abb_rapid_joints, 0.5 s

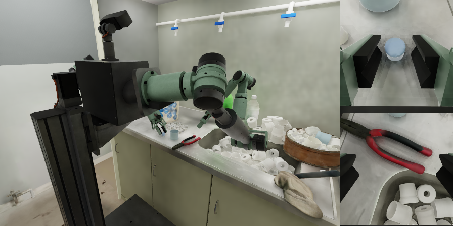R joints 139 -77 -81 -98 70 136 -52, 360 -203 267, -16 49 -86, 96 29 -1, 72. L joints 54 77 -44 -113 -59 73 18, 303 44 160, -10 -68 -73, -99 13 1, 30. Camera -429 -632 658, 72 60 -34, 64 -77 0
T_ROB_R: MoveAbsJ [139.2,-77.3,-80.8,-97.7,69.6,135.7,-51.6], vmax, fine, tool0;
T_ROB_R: g_MoveTo 71.9;
T_ROB_L: MoveAbsJ [53.8,76.8,-43.8,-113.2,-58.9,72.6,18.4], vmax, fine, tool0;
T_ROB_L: g_MoveTo 30.1;

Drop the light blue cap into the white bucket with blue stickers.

T_ROB_R: g_MoveTo 72.1;
T_ROB_L: MoveAbsJ [25.9,97.3,-28.0,-99.4,-61.7,108.8,-6.7], vmax, fine, tool0;
T_ROB_L: g_MoveTo 31.3;
